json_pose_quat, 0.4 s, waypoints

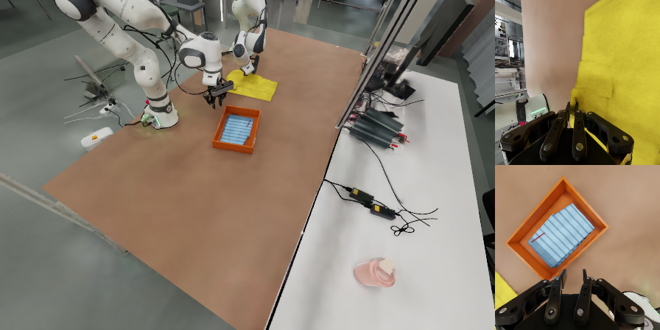R 321 -414 171, 0 1 -100, -39 -92 -1, 39. L 218 166 73, -13 68 -72, 16 -70 -70, 12. Camera 873 -1142 877, -24 53 -81, 88 48 5
{"right": {"position": [0.321, -0.414, 0.171], "rotation": [0.004, -0.979, 0.202, -0.002], "gripper": 0.039}, "left": {"position": [0.218, 0.166, 0.073], "rotation": [0.374, -0.922, -0.100, 0.032], "gripper": 0.012}}

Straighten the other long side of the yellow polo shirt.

{"right": {"position": [0.321, -0.413, 0.171], "gripper": 0.040}, "left": {"position": [0.221, 0.133, 0.096], "rotation": [0.410, -0.906, -0.093, 0.043], "gripper": 0.000}}
